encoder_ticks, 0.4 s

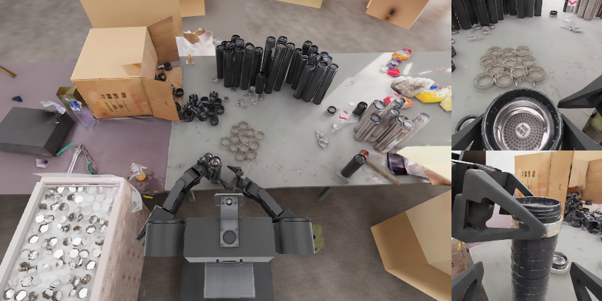R joints -10 20 38 -90 -20 20 -5, 401 12 172, 57 82 1, 82 -58 0, 85. L joints 12 -22 -26 100 29 -17 -32, 447 57 205, 65 -68 -34, -72 -70 0, 66. Camera -153 15 1311, 52 -1 -85, -1 -100 0
1936,2272,2476,1025,1820,2275,1993,85,2187,1801,1757,3190,2379,1854,1686,66

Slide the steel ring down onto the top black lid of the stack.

1935,2269,2476,1035,1822,2275,1990,86,2179,1792,1762,3187,2375,1847,1700,25
